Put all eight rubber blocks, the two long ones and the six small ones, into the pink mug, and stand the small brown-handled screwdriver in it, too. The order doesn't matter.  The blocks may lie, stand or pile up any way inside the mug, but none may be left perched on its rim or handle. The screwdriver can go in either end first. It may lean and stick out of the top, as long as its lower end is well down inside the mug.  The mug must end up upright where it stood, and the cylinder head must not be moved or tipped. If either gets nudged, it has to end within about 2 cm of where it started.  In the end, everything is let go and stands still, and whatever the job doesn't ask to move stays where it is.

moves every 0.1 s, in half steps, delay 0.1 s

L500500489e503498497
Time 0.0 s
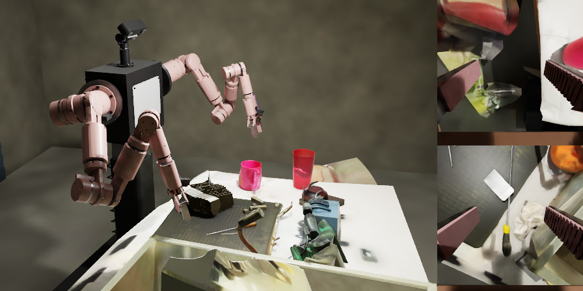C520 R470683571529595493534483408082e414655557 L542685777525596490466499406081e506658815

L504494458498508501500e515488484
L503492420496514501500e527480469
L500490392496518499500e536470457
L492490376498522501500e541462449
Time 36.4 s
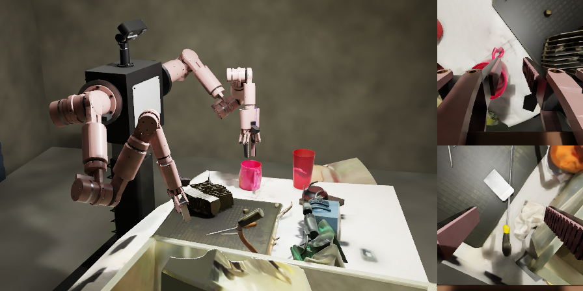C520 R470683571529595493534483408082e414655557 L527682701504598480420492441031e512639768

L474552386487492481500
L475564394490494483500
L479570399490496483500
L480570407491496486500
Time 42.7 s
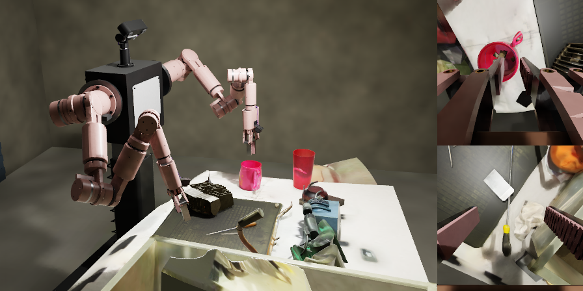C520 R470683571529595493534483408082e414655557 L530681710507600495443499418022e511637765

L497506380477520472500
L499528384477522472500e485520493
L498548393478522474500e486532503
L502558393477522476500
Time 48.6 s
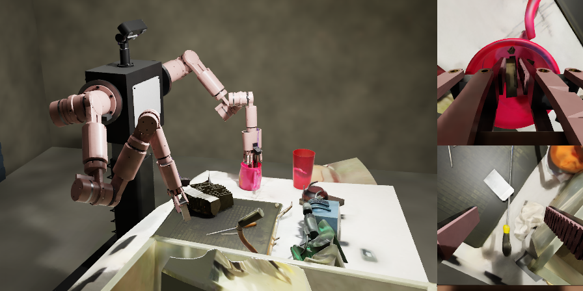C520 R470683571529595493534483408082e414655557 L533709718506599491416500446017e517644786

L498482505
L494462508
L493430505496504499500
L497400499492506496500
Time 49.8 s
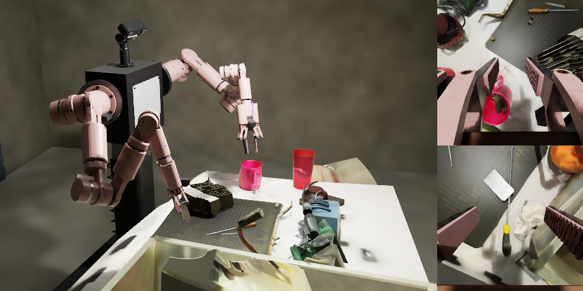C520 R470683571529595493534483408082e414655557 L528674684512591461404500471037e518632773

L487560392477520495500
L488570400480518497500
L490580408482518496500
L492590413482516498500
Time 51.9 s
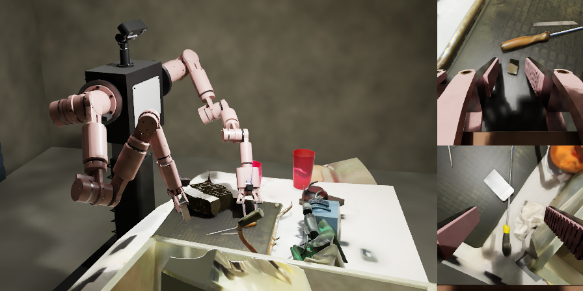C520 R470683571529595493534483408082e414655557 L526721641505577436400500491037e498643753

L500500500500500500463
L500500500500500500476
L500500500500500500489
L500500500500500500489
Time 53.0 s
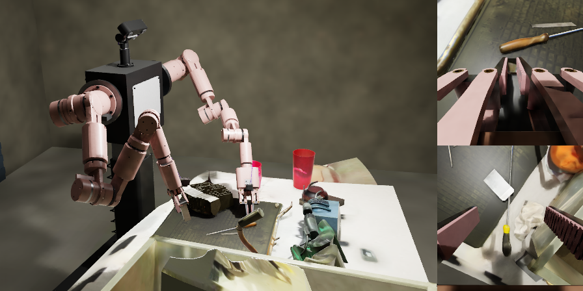C520 R470683571529595493534483408082e414655557 L526719640505577436400500491012e499643755

L506458557506498500490
L508448587511498500490
L511446602517498500490
L510448611524496502490
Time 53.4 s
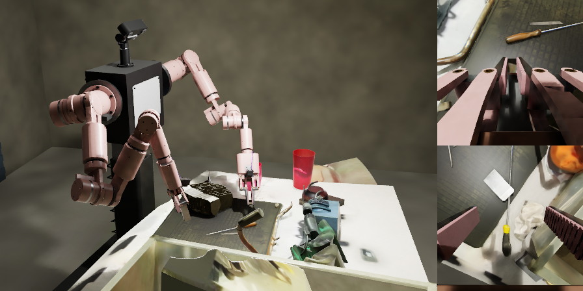C520 R470683571529595493534483408082e414655557 L526709654505581441401499490012e506646766

L511444613526496501490
L509446614529496503490
L510450611531494504490
L511452615531494504490
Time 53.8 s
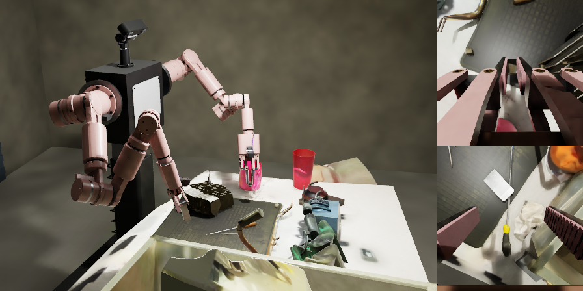C520 R470683571529595493534483408082e414655557 L527699680505592461401499486012e515641775

L509454614527496503490
L510460617527496503490
L509472614522496503490
L509482609520496501490
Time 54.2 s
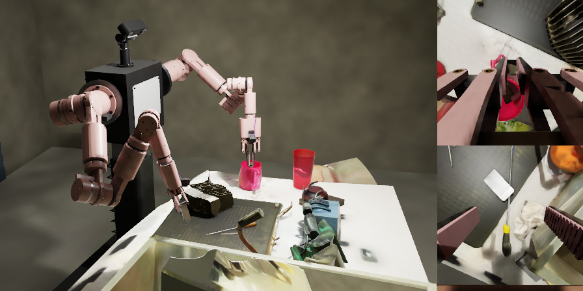C520 R470683571529595493534483408082e414655557 L529690706503598482401500483012e521633780

L508514576513498502490
L507544538
L503574516
L502594499
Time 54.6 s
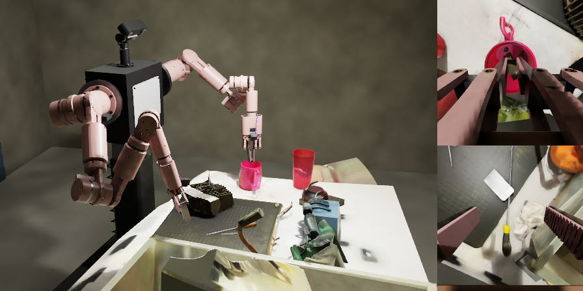C520 R470683571529595493534483408082e414655557 L531695719502599488402500481012e523634788

L499574496
L497550499
L498524501503500501514
L498504501503500501508
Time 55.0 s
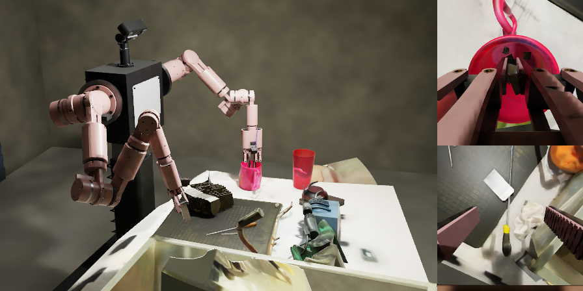C520 R470683571529595493534483408082e414655557 L531708719502599489402500481013e520641790

L500498500500500500506
hold
hold
hold
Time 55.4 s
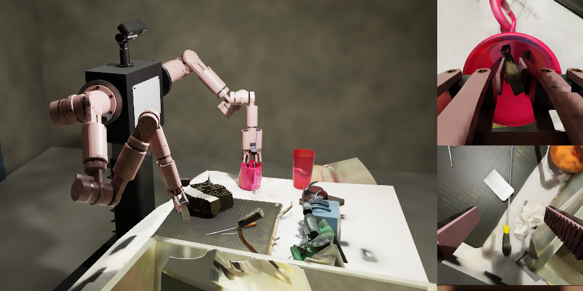C520 R470683571529595493534483408082e414655557 L531709719502599490402500481020e520641789

hold
hold
hold
hold
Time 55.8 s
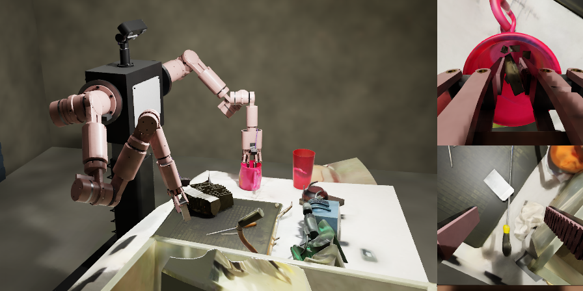C520 R470683571529595493534483408082e414655557 L531709719502599490402500481020e520641789

L499482503
L500464506
L503432503495498498500
L504404499490498497500
L515400476484498497500
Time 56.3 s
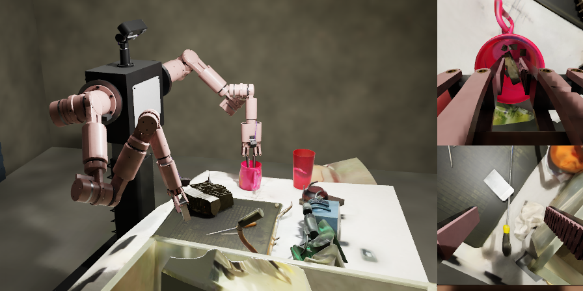C520 R470683571529595493534483408082e414655557 L530698720502599488402500481020e522637790

L524404455480496497500
L535446430477496495510
L545486407475494494510
L545528405475494494510
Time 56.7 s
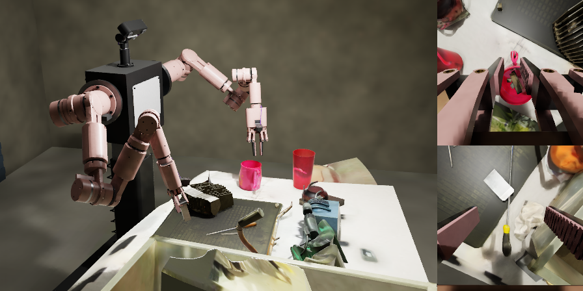C520 R470683571529595493534483408082e414655557 L538682708506596472403500478025e524632788

L544552404474496492505
L539570414476494494500
L537578419477494495500
L533580427482496496500
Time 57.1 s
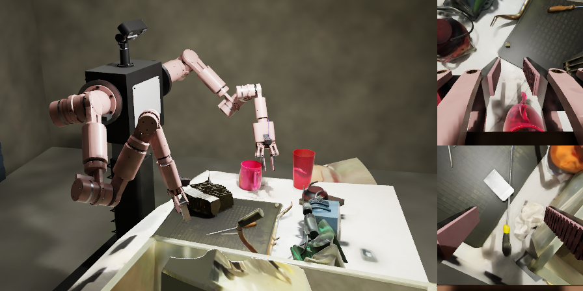C520 R470683571529595493534483408082e414655557 L548693686513587453404500474031e519640784

L528578435484496497500
L518558455491498499500
L508542474497500499500
L504518488
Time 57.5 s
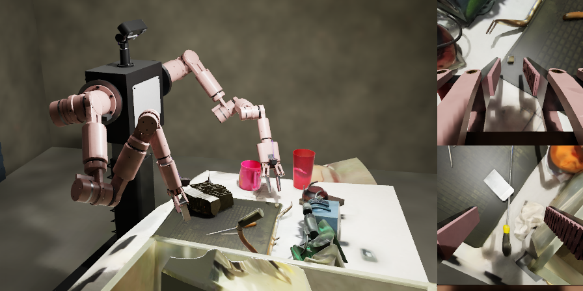C520 R470683571529595493534483408082e414655557 L553709674516582445404500472031e513646779

L497504499
hold
hold
hold
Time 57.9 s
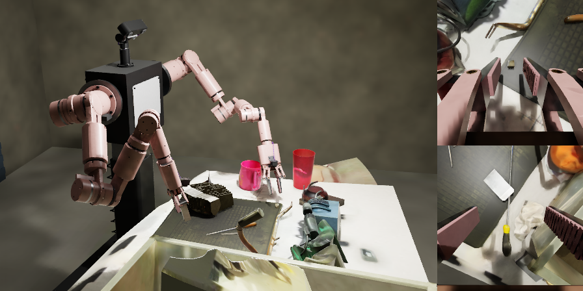C520 R470683571529595493534483408082e414655557 L553709673516582445404500472031e513647778

L502514495500496500500
L503528490500494500500
L501540485501494502500
L504546482501494502500
L503536484
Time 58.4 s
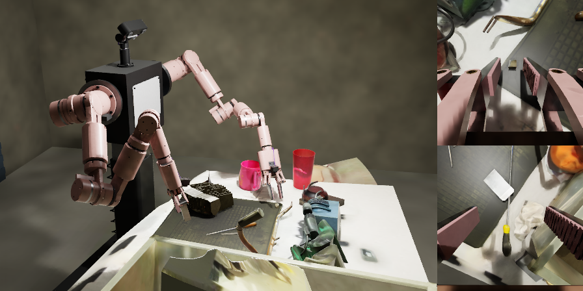C520 R470683571529595493534483408082e414655557 L554716671518582446405500468031e511648775

L500524489
L501512496
L501504497
L501500497499500498469
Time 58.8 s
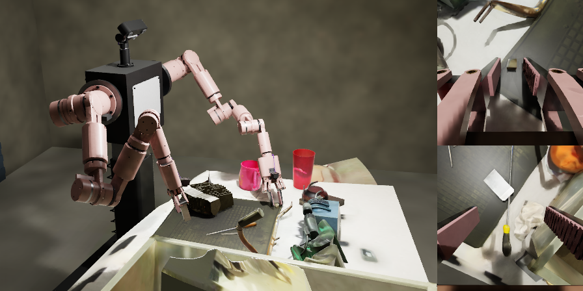C520 R470683571529595493534483408082e414655557 L555721669518582446406500467031e509648772

L500500500500500500469
L498502501500500500481
L500498500500500500488
L500500500500500500488
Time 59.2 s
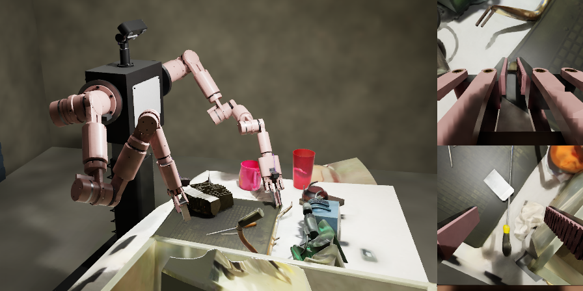C520 R470683571529595493534483408082e414655557 L555720669519582446406500467013e509648772

L500500500500500500488
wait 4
L497482503
L495466510
L486442533504496501490
L479426554510492503490
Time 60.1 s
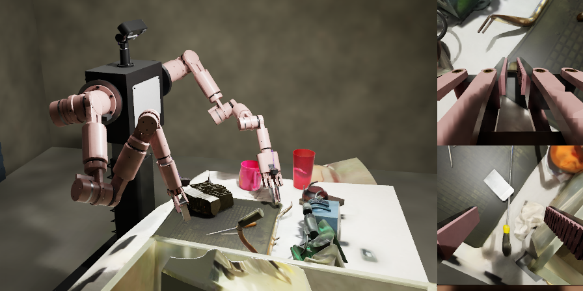C520 R470683571529595493534483408082e414655557 L553715671519583447406500466013e510647774

L473420567515486507490
L467420580522480509490
L464422585525478510490
L463428587526478512490
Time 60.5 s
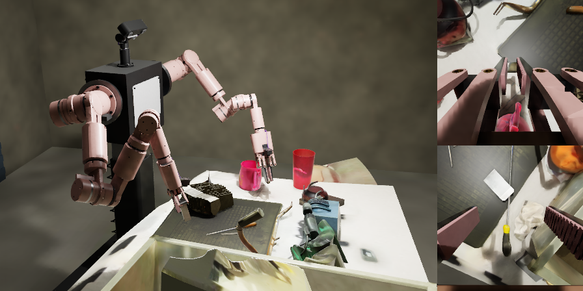C520 R470683571529595493534483408082e414655557 L546699688519591463411499454013e515644778

L460434591524478515490
L458442598525478517490
L460468591520482514490
L461490588515484512490
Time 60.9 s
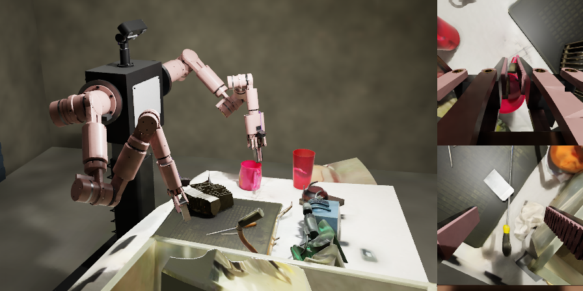C520 R470683571529595493534483408082e414655557 L537686709512598483420500440013e518638777

L475540562512488509490
L489580534508492506490
L495592517504496505490
L503592501
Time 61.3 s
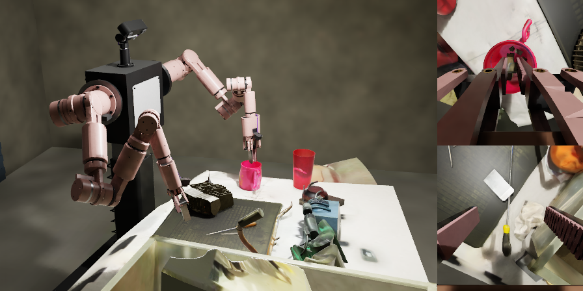C520 R470683571529595493534483408082e414655557 L532696719507599491425499434013e516643782

L502568499
L501544502
L503520501502500499514
L502502499500500500509
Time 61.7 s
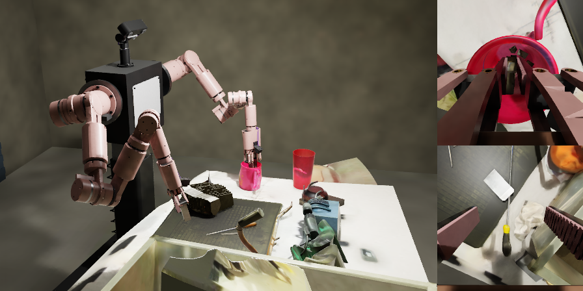C520 R470683571529595493534483408082e414655557 L533708719507599492426499433013e514648785

L500498500500500500506
hold
hold
hold
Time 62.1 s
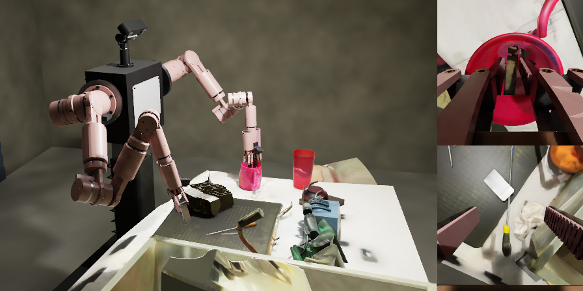C520 R470683571529595493534483408082e414655557 L533709720507599492426500433021e514648785

hold
hold
hold
hold
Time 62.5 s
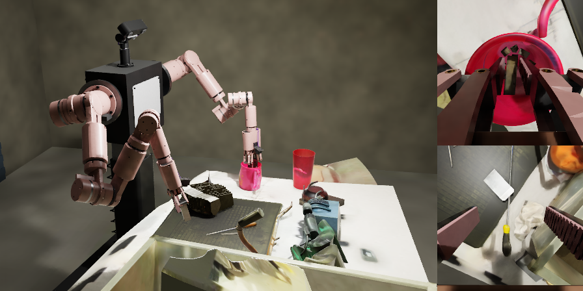C520 R470683571529595493534483408082e415655558 L533709720507599492426500433021e514648785

R514500516 L498484501
R527502533502500499500 L497466503
R551506565506498500486 L496444501
R570510590508498499486e551486535 L494430502
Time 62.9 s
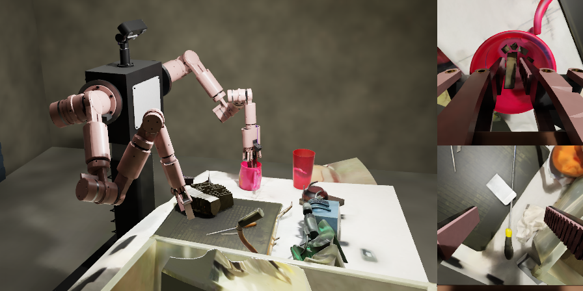C520 R474684576529596494534484407080e418655561 L532704721507600493426500433021e515646784

R579514601509498497479e551488541 L498428488497500497509
R579520603510498499487 L502428476494500496509
R580526605513498500482 L499446475497500497511
R580530605515498499488 L499462475497500497507
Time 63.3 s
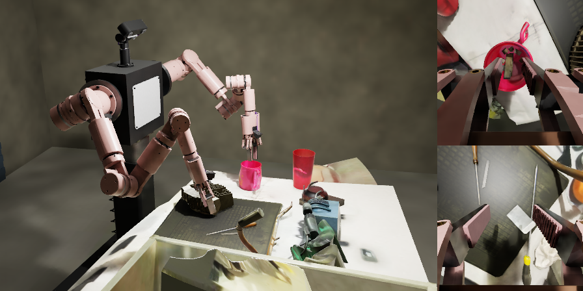C520 R491688597530595501534490407056e429654572 L532689718508599491426500433029e517640780

R577540602512498498486 L499482485
R574548601510498499492 L501496496
R568558588508500499495
R561570576508500499500
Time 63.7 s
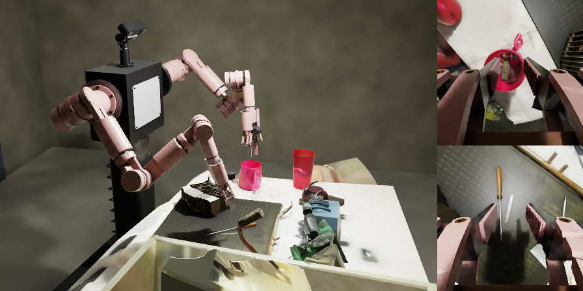C520 R509698619532594510534498406040e435656587 L532685715510599489426500433033e518638777

R536560547
R518548521
R508526510
R499506503
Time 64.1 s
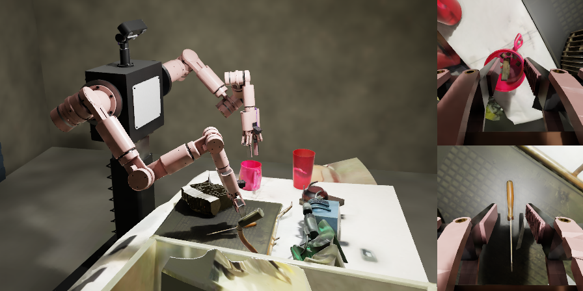C520 R516709627532594512535500406040e435657595 L532685715510599489426500433033e518638777

hold
hold
hold
R505514502
R508528504500498500500
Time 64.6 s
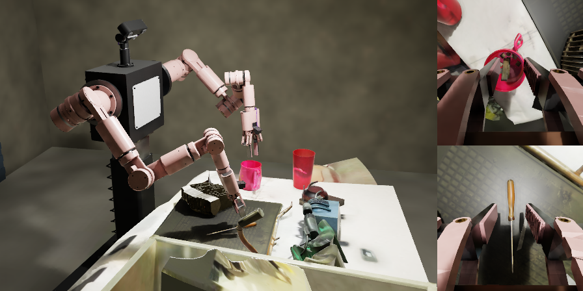C520 R517710628532594512535500406040e435658595 L532685715510599489426500433033e518638777

R508544504
R510554505498498501500
R506540504
R503526503
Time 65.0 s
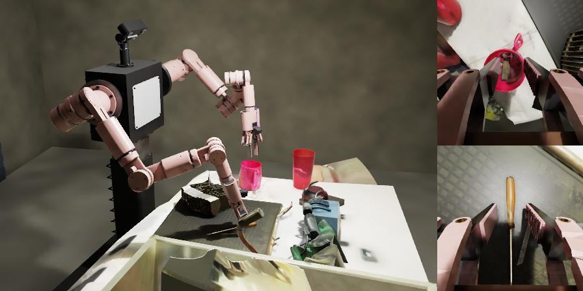C520 R519719628532594512536500407040e434659597 L532685715510599489426500433033e518638777

R503514501
R501506502
R500502500500500500460
R498500501500500500460
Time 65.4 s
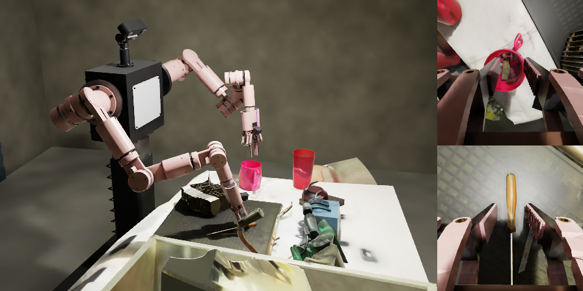C520 R519722629532594512536500407034e434659598 L532685715510599489426500433033e518638777

R500500500500500500473
R500500500500500500487
R500500500500500500487
R500500500500500500487
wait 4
R511484500
R522468501
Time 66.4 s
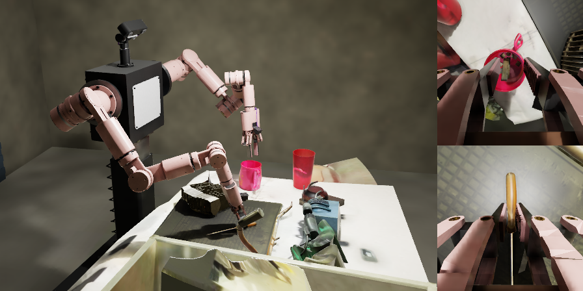C520 R519722629531594512536500407014e434659598 L532685715510599489426500433033e518638777

R533456503504526501490
R544446505509554501490
R541456509511564500490
R536466511511568500490
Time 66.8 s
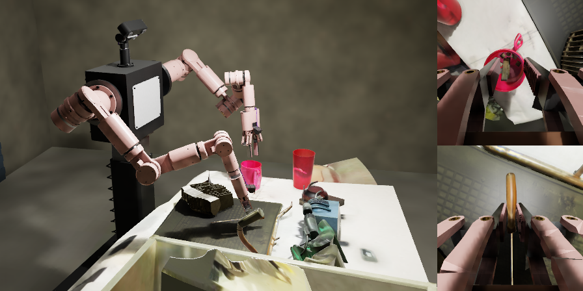C520 R527713629534594507509504401014e440653604 L532685715510599489426500433033e518638777

R533476514510568499490
R535480520511568496490
R528496526511568496490
R523510528509570495490
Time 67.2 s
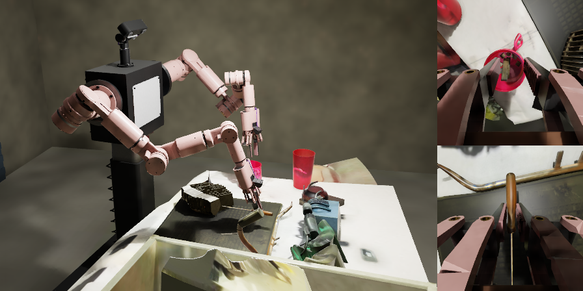C520 R534708631536593495456512411014e444646617 L532685715510599489426500433033e518638777

R509526531508568493490
R500536530508568493490
R492538526506556494490
R482542526503542497490
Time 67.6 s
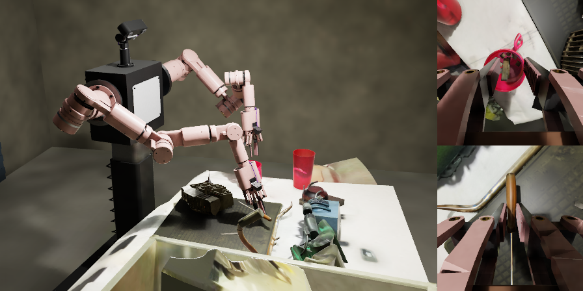C520 R536715637534592480415521451014e446638630 L532685715510599489426500433033e518638777

R485532518501522497490
R486520514
R494512506
R498506501
